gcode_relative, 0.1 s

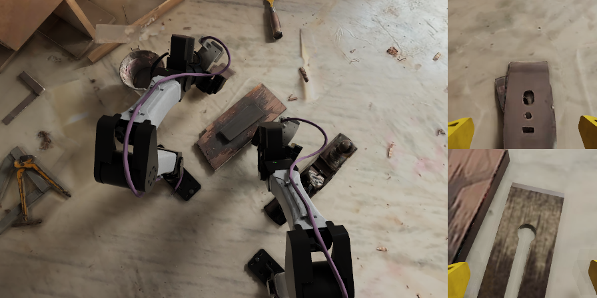R 312 64 28, 60 19 -78, 30 -95 1, 92. L 306 365 92, 68 6 -73, 7 -100 -1, 81. Camera 36 35 820, 16 16 -97, 71 -71 0

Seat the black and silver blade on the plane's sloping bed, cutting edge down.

T1 G91 G1 X0.1 Y-0.9 Z-3.2 A0.0 B0.0 C0.0 S92.8
T2 G91 G1 X0.0 Y0.0 Z0.0 A0.0 B0.0 C0.0 S80.8
